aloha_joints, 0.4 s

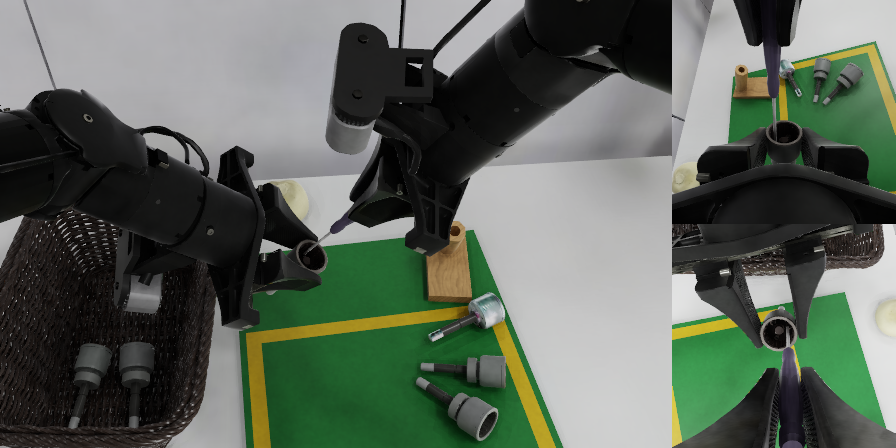R joints 23 97 -82 24 55 -69, 367 -83 237, 27 49 -83, 96 -22 19, 10. L joints -29 113 -85 -51 43 -76, 385 -32 161, 19 -67 -72, -96 4 -29, 30. Camera 5 -9 583, 70 -10 -71, -14 -99 0
[-0.508, 1.973, -1.484, -0.884, 0.753, -1.325, 0.30, 0.395, 1.691, -1.437, 0.418, 0.952, -1.203, 0.10]

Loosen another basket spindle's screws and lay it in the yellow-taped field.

[-0.503, 1.975, -1.483, -0.901, 0.759, -1.305, 0.00, 0.379, 1.640, -1.415, 0.420, 0.966, -1.206, 0.00]
